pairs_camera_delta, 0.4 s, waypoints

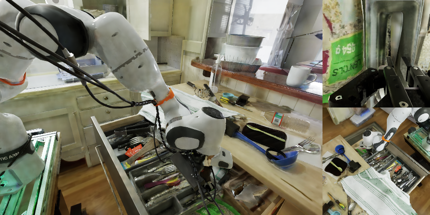R 139 320 616, -4 89 45, -47 -41 78, 19. Camera 417, 4 -89 -45

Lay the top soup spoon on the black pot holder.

position x=+3 y=+17 z=+10 rotation rx=+0.1 ry=+0.2 rz=-0.1 grip=-1
